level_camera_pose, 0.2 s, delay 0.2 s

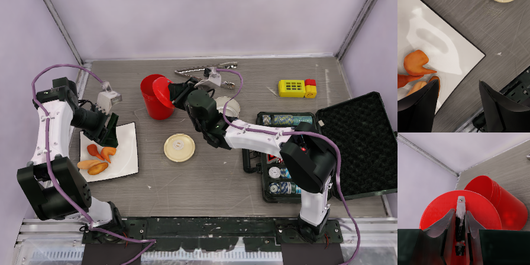R -99 703 576, -37 7 93, 64 74 20, 11. L -306 781 436, 47 85 23, 74 -24 -62, 50. Camera 943, -3 86 50, 100 3 0
R475676394463507593564574520011 L424695359547585523574476438050

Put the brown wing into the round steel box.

R471675397439512578578524557000 L406712349522597513556498417050
